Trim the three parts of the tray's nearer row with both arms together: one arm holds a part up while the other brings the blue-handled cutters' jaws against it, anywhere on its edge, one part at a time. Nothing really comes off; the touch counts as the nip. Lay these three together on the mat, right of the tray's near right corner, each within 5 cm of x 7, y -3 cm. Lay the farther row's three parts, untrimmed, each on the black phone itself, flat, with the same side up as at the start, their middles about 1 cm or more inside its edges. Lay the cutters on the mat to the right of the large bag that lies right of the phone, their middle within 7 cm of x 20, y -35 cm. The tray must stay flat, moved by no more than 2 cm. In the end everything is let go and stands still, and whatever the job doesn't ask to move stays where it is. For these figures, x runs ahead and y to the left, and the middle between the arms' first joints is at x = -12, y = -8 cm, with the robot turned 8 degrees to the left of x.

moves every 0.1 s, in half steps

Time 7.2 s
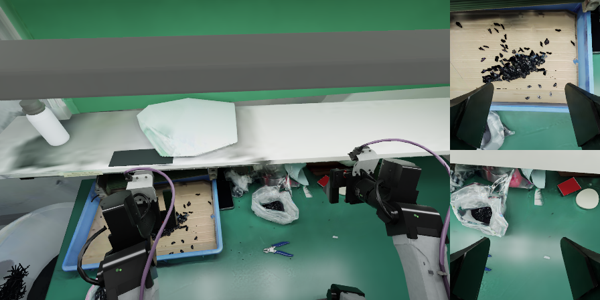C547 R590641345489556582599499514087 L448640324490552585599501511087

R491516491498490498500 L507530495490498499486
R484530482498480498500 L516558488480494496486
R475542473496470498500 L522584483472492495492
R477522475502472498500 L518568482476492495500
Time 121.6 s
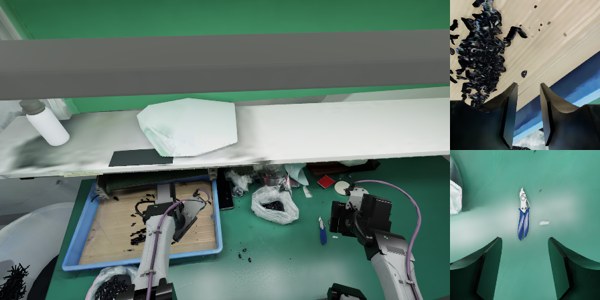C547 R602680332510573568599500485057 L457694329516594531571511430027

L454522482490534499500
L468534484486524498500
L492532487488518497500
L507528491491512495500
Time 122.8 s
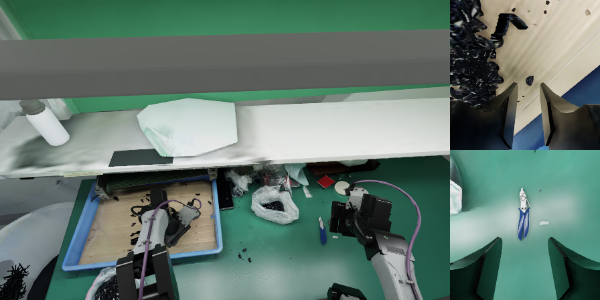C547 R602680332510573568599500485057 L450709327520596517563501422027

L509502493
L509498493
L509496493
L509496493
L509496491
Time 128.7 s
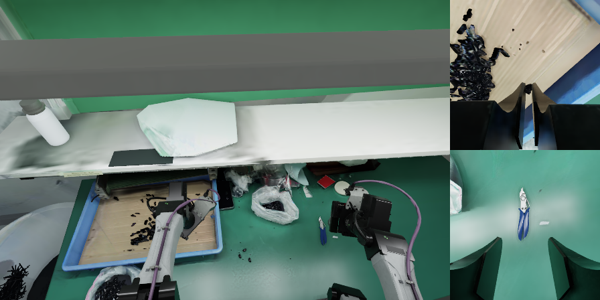C547 R602680332510573568599500485057 L467694330522593528567507426008

L574472501506450499493
L574472507510448499493
L573470513514448500493
L572470517514448500493
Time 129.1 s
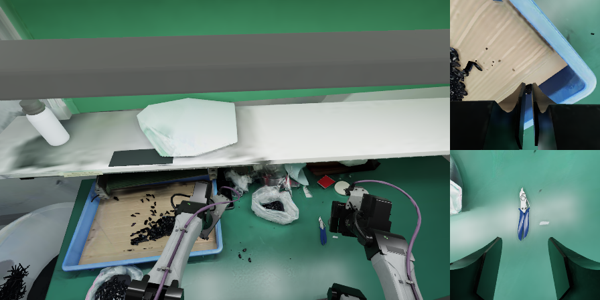C547 R602680332510573568599500485057 L483694328518594529579504438008

L572470521514448498493
L574470525514446498493
L577470534516446498493
L579472544519446496493
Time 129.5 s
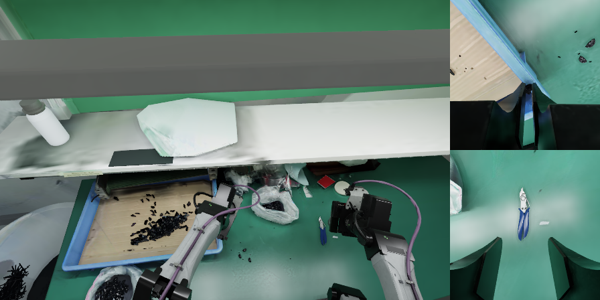C547 R602680332510573568599500485057 L497695327513594531588504452008

L579474548519444494493
L569474549519446494493
L548488566519446494493
L532500584521444494493
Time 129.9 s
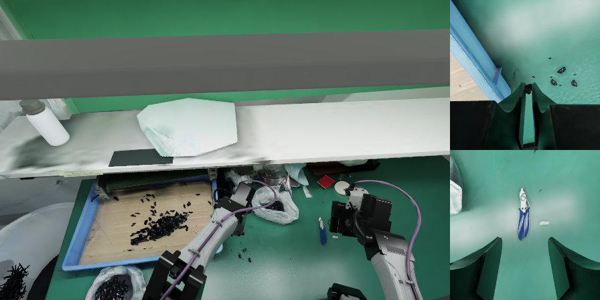C547 R602680332510573568599500485057 L507697331507594533595503469008

L520506587521450494493
L507508594521452494493
L498504602523454493493
L492504614523454493493
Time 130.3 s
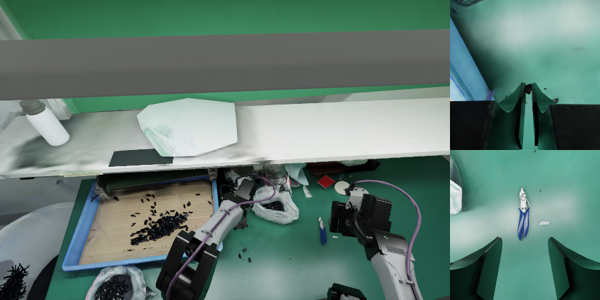C547 R602680332510573568599500485057 L509705340502594535599503487008

L483502619521464494493
L481496621517474496493
L482490615514482498493
L487482591514486500493
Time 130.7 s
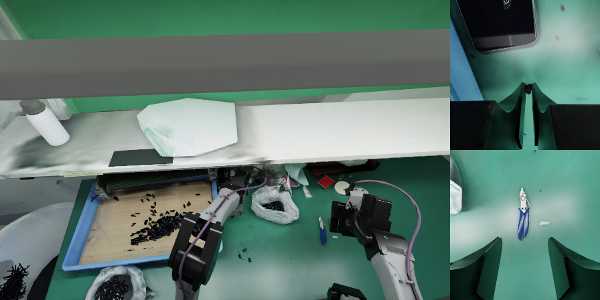C547 R602680332510573568599500485057 L507710353499593536600502498008

L489480573510492499493
L489478561508494501493
L485478559506496501493
L482480546
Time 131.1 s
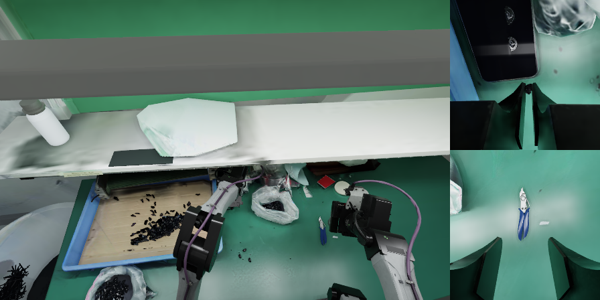C547 R602680332510573568599500485057 L506711364499592540600500501008

L484482534
L486482529
L489480527
L487480527
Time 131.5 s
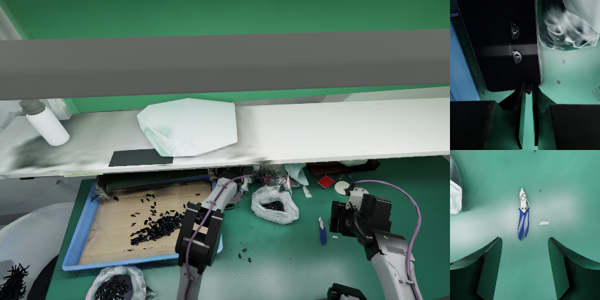C547 R602680332510573568599500485057 L505711368499592539600501501008

L487480527
L487480525502498502493
L487480521
L490478515
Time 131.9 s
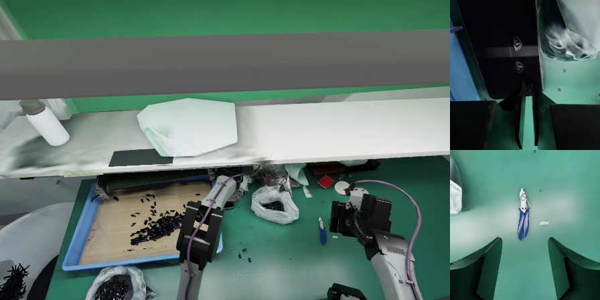C547 R602680332510573568599500485057 L504712370499592538600501501008

L491478509
L493476509
L493478511
L493476511
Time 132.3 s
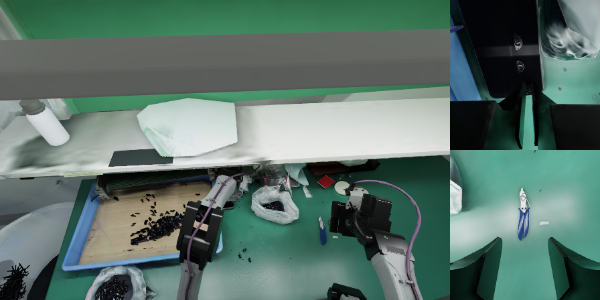C547 R602680332510573568599500485057 L504712370499593538600501500008

L493480511
L491488505
L492494501
L494496499
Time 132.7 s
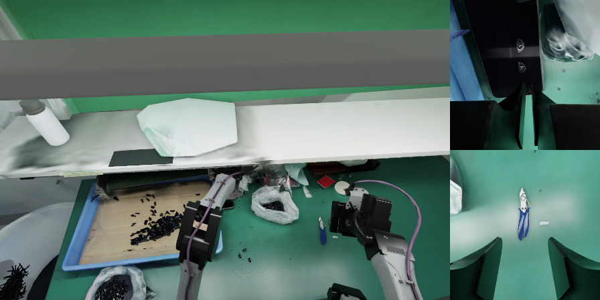C547 R602680332510573568599500485057 L504710371499592539600500501008

L498496502
L498496502
L500496502
L500496502
L498496502
L500496502
L500496502
L500496502
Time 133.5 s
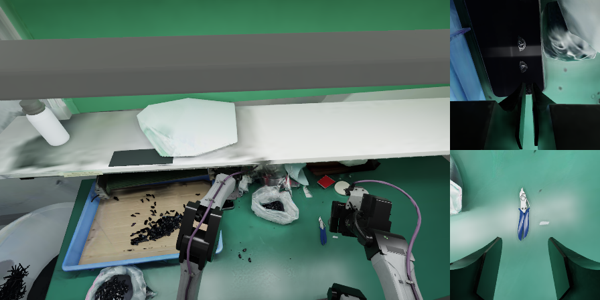C547 R602680332510573568599500485057 L503710371499592538600501501008

L500496502
L500496502
L502496502
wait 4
L502500502
L502502502
L502506502
L502510502
L502512502
L502516502
L500518500
L500520500
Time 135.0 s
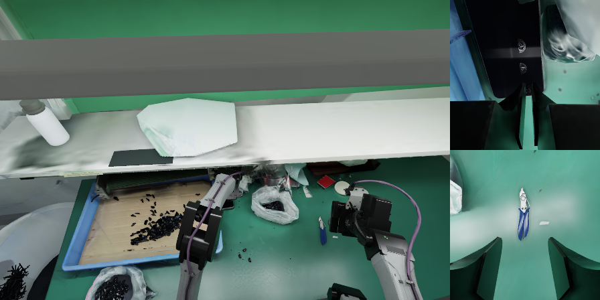C547 R602680332510573568599500485057 L503710371499592539600501501007

L500522498
L500522498
L500524498
L498524496
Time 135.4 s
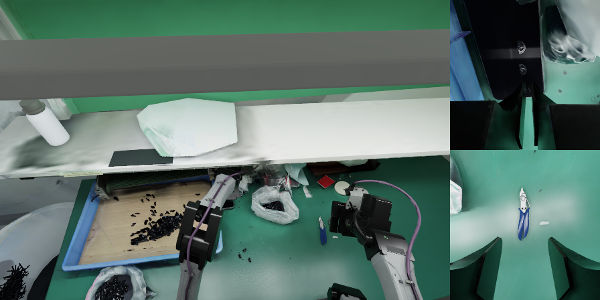C547 R602680332510573568599500485057 L503710372499592540600501501007

L498524496
L498522496
L500520496
L500520496
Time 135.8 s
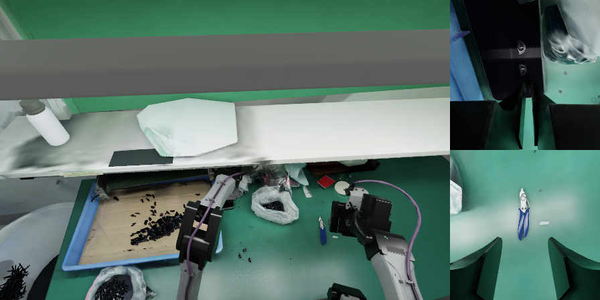C547 R602680332510573568599500485057 L503711371499592540600501501007

L498520498
L500518498
L500512498
L500512498
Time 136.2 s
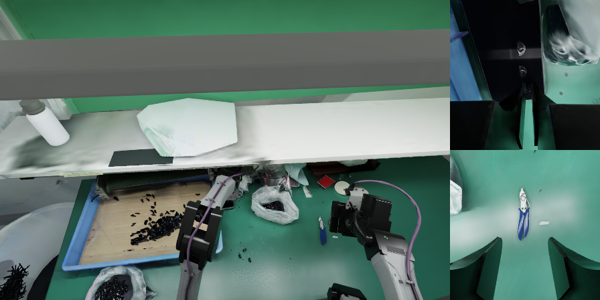C547 R602680332510573568599500485057 L503712371499592540600501501007

L500510498
L500508498
L500506498
L500506498
L500506498
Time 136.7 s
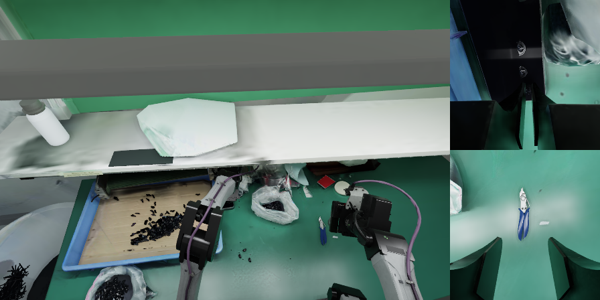C547 R602680332510573568599500485057 L503712371499592539600501501007

L500504500
hold
hold
L500502500498500500514
L500502500498500500510
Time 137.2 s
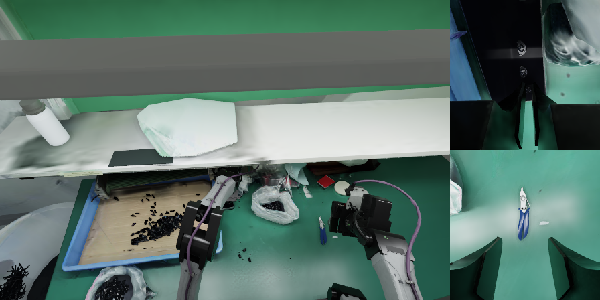C547 R602680332510573568599500485057 L503713371498592539600502502013

L500502500498500500508
L508502501
L508502501
L508502501
L506496501
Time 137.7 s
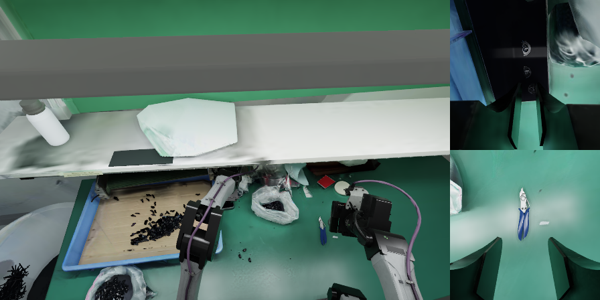C547 R602680332510573568599500485057 L502713371497592539600503502017

L506490503
L506484501
L506476499
L507474493
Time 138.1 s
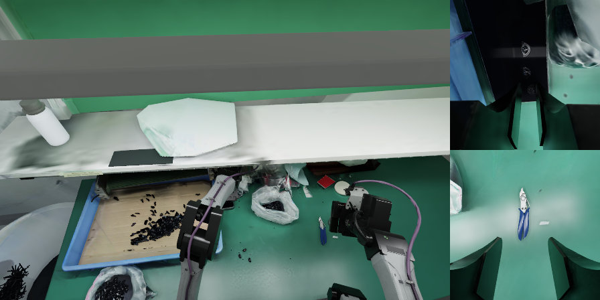C547 R602680332510573568599500485057 L502712371497592539600503502017

L508472485
L512464467510500497509
L514456455518500498509
L518450448522500499506
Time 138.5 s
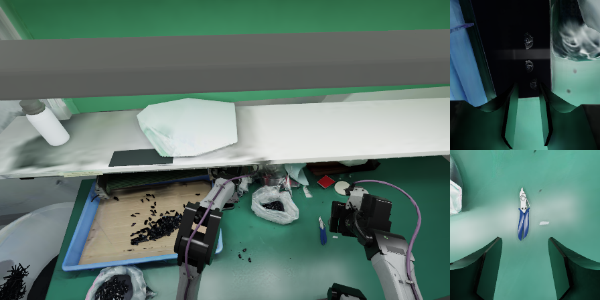C547 R602680332510573568599500485057 L502712367496591541600503501025

L522448464519500496500
L520444484523498495511
L509440495527494495511
L505436495529492497506
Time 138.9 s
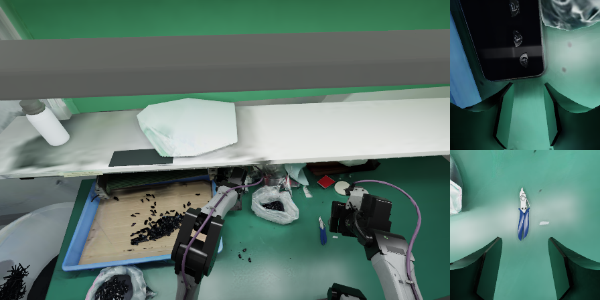C547 R602680332510573568599500485057 L504713361497590543600503499036

L508432497529494495500
L510432501529494495500
L508436499527494495500
L506438497527494497500
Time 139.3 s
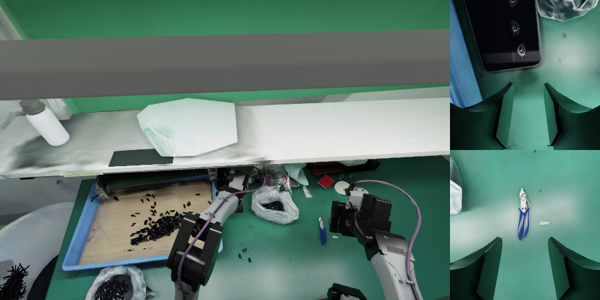C547 R602680332510573568599500485057 L505710359497587548600504499036

L506442499525494497500
L505444505521494496500
L503446510519494494500
L501448510517494494500
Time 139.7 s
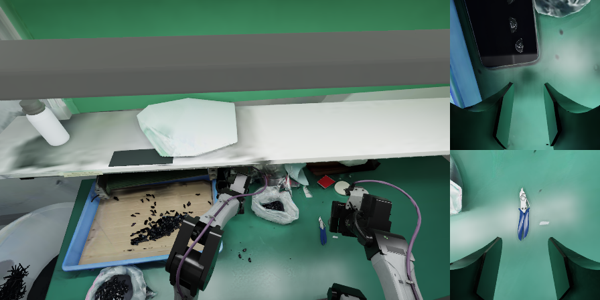C547 R602680332510573568599500485057 L506709359497586551600504499036

L501448508517494496500
L499450506517494496500
L501454506515494496500
L502466504510496497500
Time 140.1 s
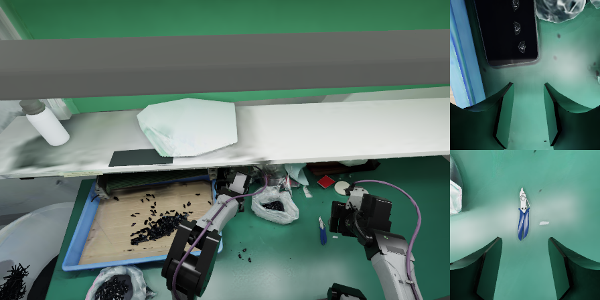C547 R602680332510573568599500485057 L506705359497584555600503501036

L502482504506498499500
L500498500
hold
hold
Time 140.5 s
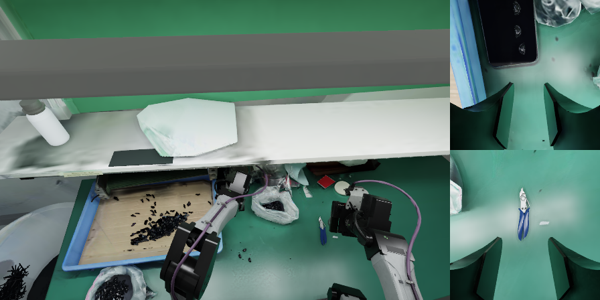C547 R602680332510573568599500485057 L506703360497582557600502503036

hold
hold
hold
hold
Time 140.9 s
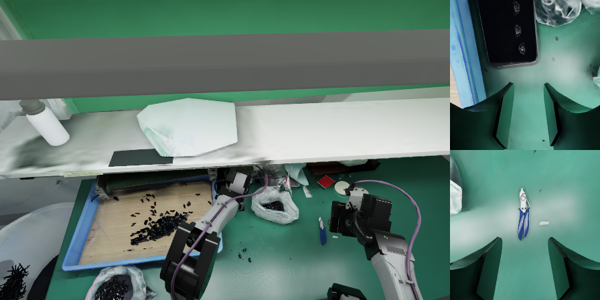C547 R602680332510573568599500485057 L506703360497582557600502503036

hold
hold
hold
hold
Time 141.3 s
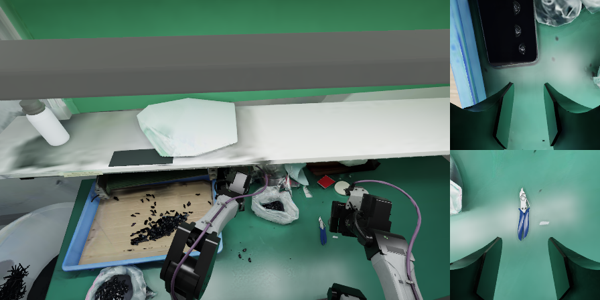C547 R602680332510573568599500485057 L506703360497582557600502503036

hold
hold
hold
hold
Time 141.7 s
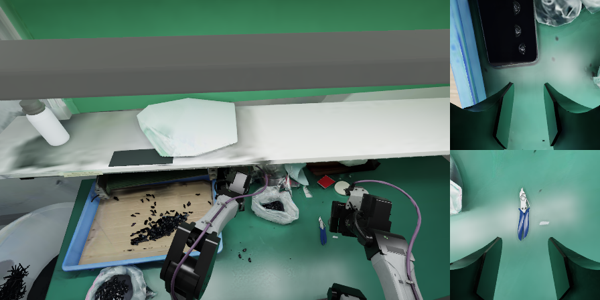C547 R602680332510573568599500485057 L506703360497582557600502503036

done
